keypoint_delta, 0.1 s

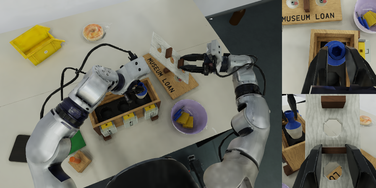R 139 504 345, -97 18 17, 17 -1 99, 32. L -2 513 264, 58 77 27, 41 1 -91, 21. Camera 688, 0 91 42, 100 0 0

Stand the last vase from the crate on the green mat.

R500500500505500531494500469 L498483501499498506503499494
